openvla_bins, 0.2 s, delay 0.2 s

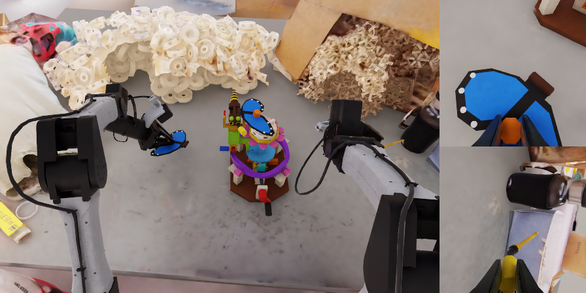R 378 -3 747, 72 -3 69, 45 -74 -50, 12. L -151 -21 888, 74 26 63, 39 59 -70, 16. Camera 752, 0 -62 -78

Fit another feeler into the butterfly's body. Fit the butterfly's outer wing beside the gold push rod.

116 132 113 125 119 112 0 137 119 108 130 122 124 0
